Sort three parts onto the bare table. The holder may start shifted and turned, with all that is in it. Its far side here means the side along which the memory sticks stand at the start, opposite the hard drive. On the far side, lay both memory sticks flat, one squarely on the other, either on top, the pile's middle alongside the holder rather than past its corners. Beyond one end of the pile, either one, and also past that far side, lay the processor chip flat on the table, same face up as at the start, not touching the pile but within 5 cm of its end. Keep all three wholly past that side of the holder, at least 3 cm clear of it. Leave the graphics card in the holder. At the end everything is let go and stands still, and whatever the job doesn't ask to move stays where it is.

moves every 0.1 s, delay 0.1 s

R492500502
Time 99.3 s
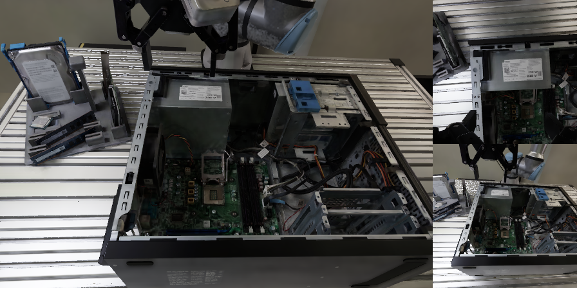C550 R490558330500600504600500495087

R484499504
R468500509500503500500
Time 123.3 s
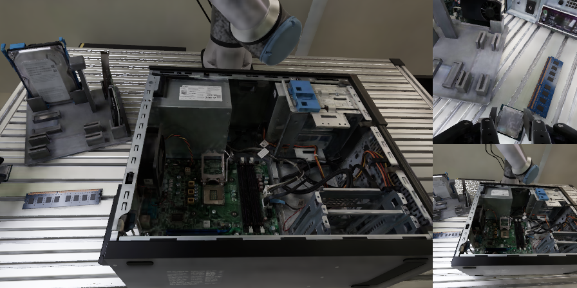C550 R409605314549582529550500414037

R499516482500522499490
R500519486500513500490
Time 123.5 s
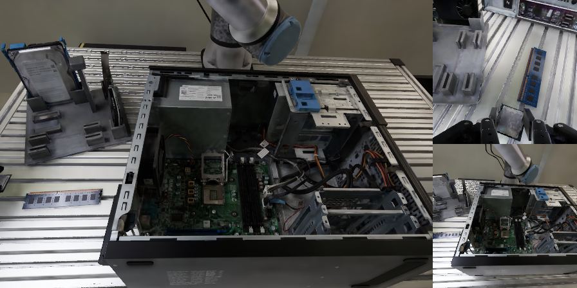C550 R409607310554582520536500407037

R500521490501507500490
R500519495
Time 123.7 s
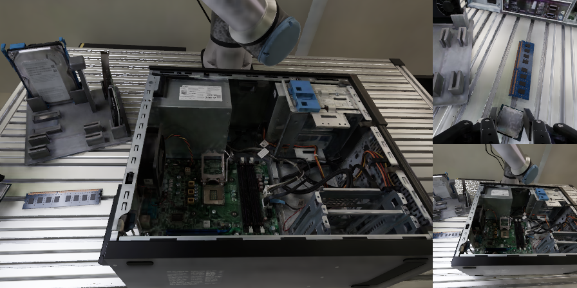C550 R409610308555582516529500404037

R500515497
R500508499
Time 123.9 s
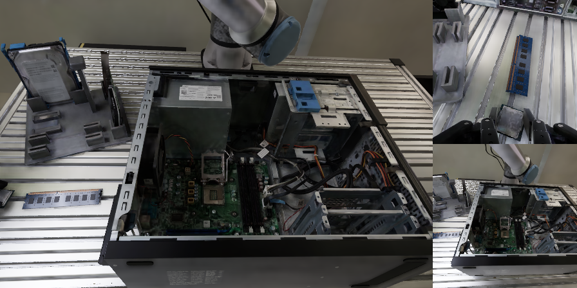C550 R409613307555582516527500404037

R501505500
R501503501
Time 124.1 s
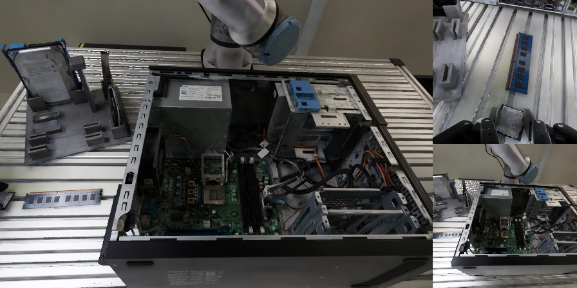C550 R409614307555582516527500404037

R501503501
R500502501
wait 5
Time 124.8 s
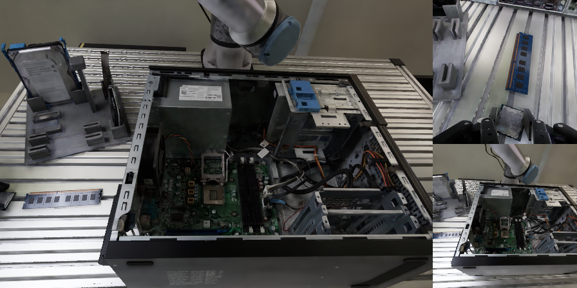C550 R409615307555582516527500404037

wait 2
R500500500500500500514
R500500500500500500513
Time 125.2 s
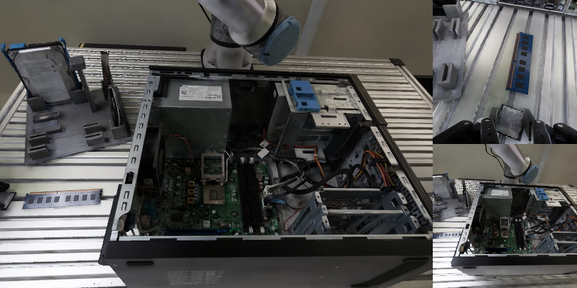C550 R409615307555582516527500404037

R500500500500500500513
R500500500500500500511
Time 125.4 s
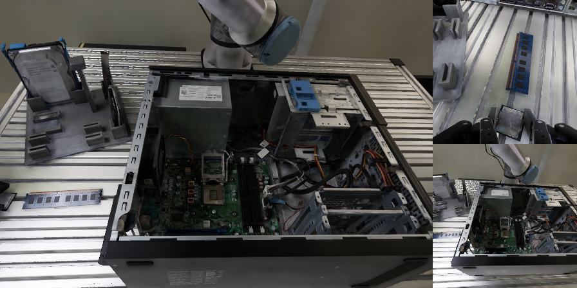C550 R409615307555582516527500404045

hold
hold
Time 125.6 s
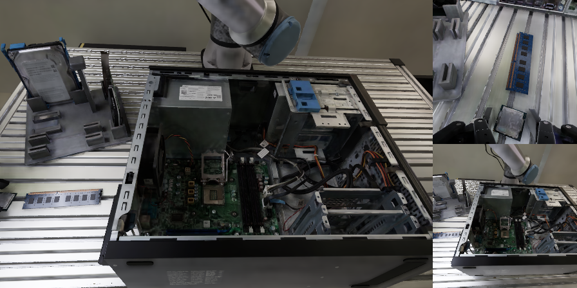C550 R409615307555582516527500404050

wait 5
R505494500499501501500
R511487500499501502500
R526483501497503512500
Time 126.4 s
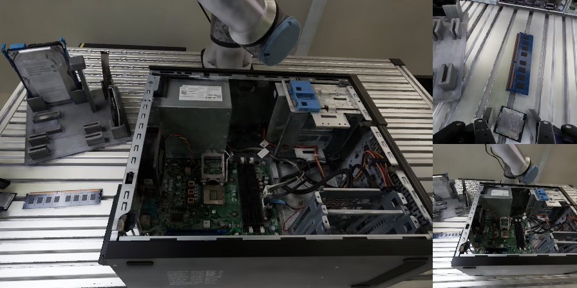C550 R410615307555582515527500404050

R537484501496505522500
R546489503494508531494
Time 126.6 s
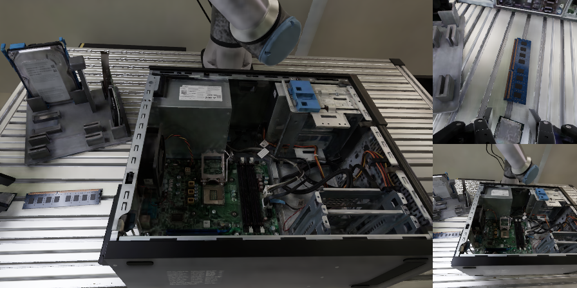C550 R413613307552584514526500403050

R544494502494508533494
R538499502495507529495
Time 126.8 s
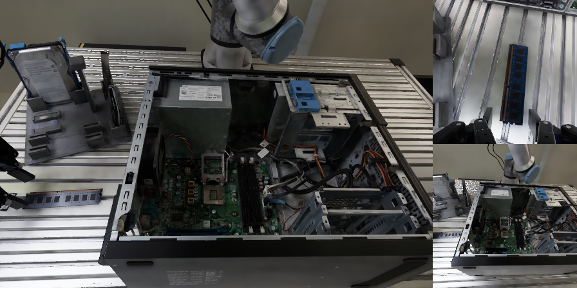C550 R421611308536593509521501402050

R530500501496506524500
R519503500497504516500
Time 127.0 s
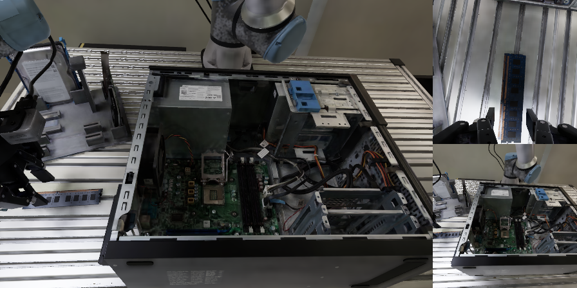C550 R430611309513599503515501401044

R514504500497503511500
R506503499498501505500
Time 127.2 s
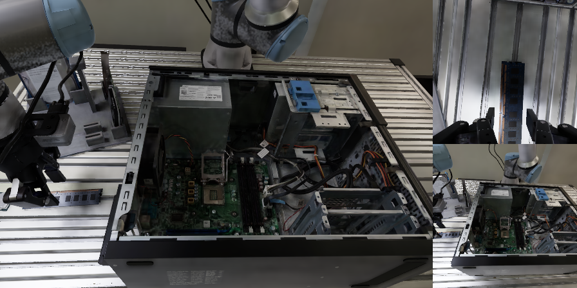C550 R434612309503600501513501401045

R503500499
R500497499
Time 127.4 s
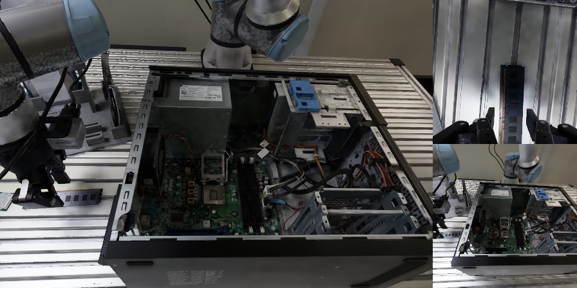C550 R435613309501600500512500401045

R500498499
R500498499
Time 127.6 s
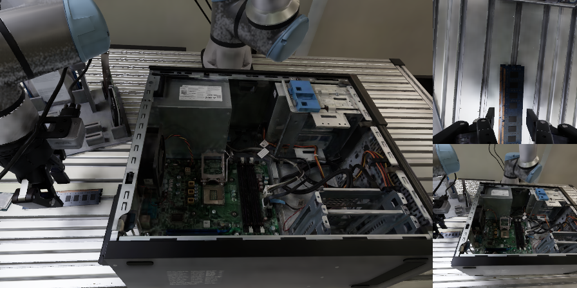C550 R435613309501600500512500401045

hold
hold
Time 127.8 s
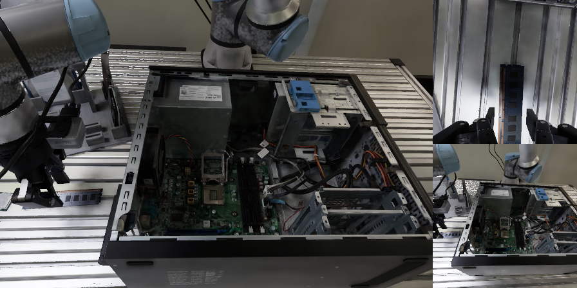C550 R435612309500600500512500401045

R500504500
R500508499
R500511499
R501512500
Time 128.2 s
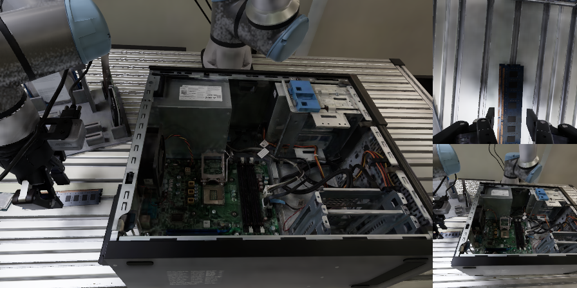C550 R435614309500600500512500401045

R501509501
R501507501
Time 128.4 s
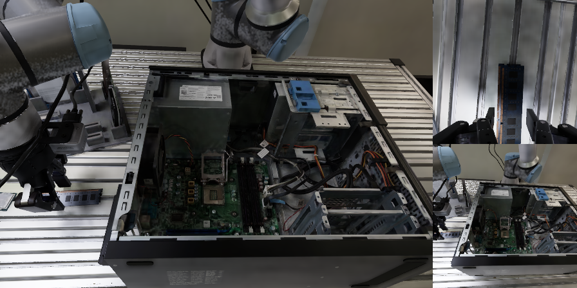C550 R435615309500600500512500401045

R500504500
R500503500
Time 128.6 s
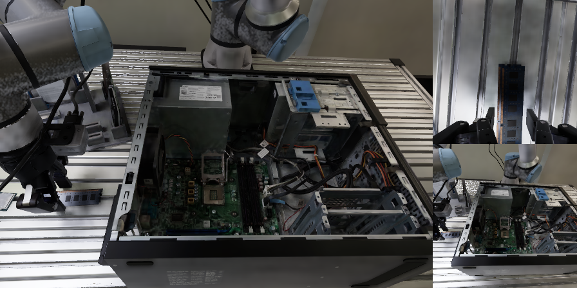C550 R435616309500600500512500401045

R500502500
hold
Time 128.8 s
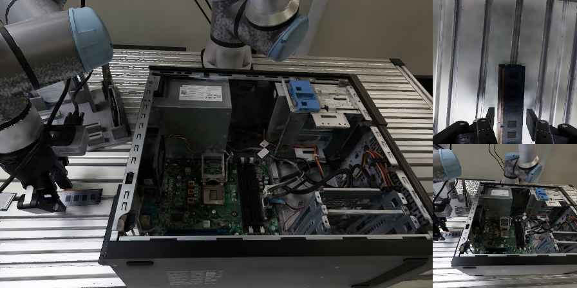C550 R435617309500600500512500401045

hold
hold
hold
R500501500
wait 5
R500501501501500500485
R501501501501500500484
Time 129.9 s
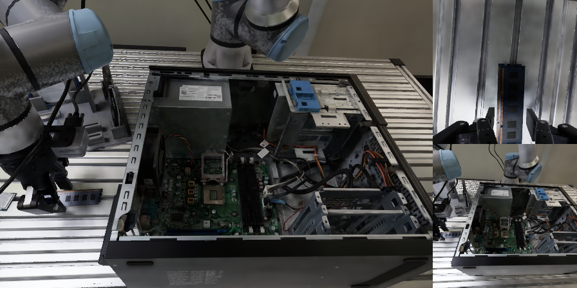C550 R435617309500600500512500401045

R500500500500500500485
R500500501
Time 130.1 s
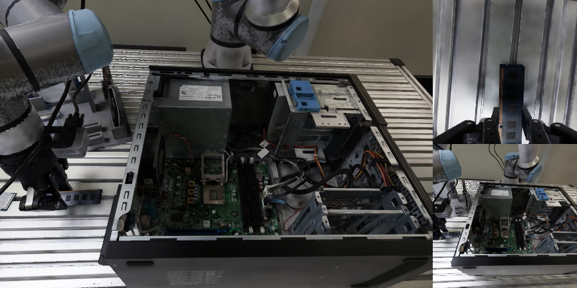C550 R435617309500600500512500401031

hold
hold
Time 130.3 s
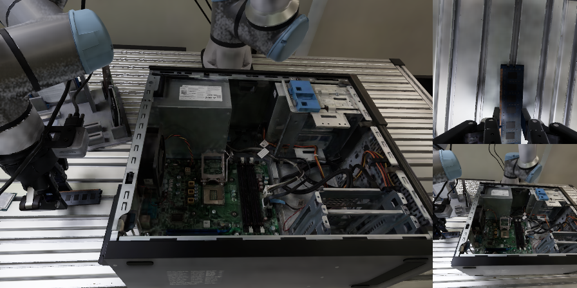C550 R435617309500600500512500401030

hold
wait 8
R500501501501500500513
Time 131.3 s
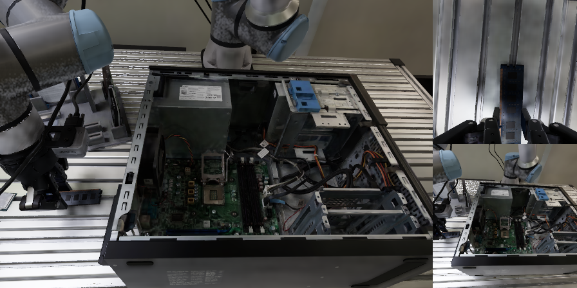C550 R435617309500600500512500401030

R500501501501500500513
R500501501501500500513
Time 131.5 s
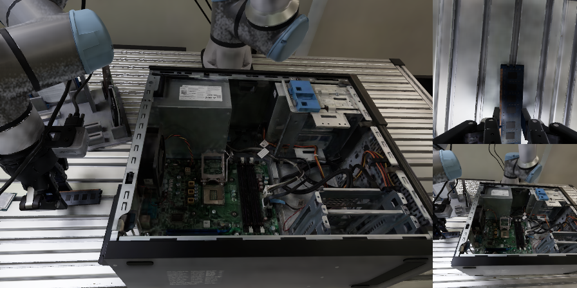C550 R435617309500600500512500401035

R500500500
R500500500
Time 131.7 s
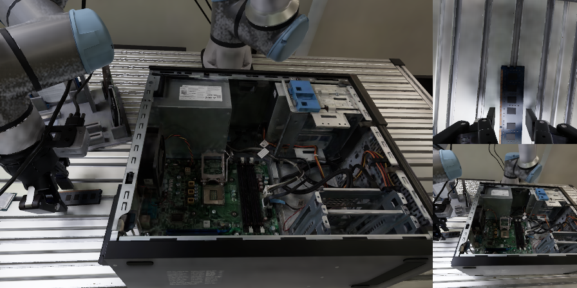C550 R435617309500600500512500401043

hold
hold
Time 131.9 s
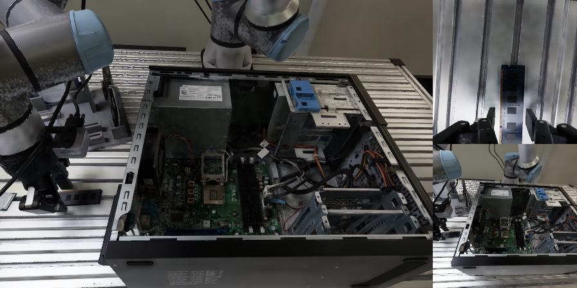C550 R435617309500600500512500401043

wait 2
R500491500499500500540
R500484500499500500540
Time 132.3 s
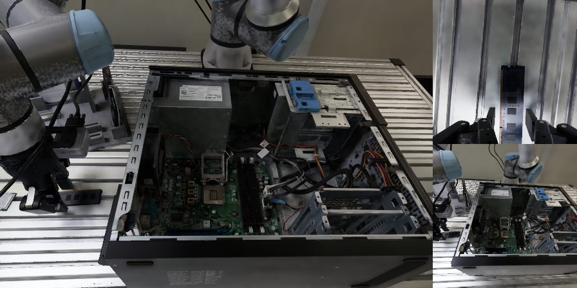C550 R435617309500600501512501401043

R500469500500500500540
R499460500500500500533
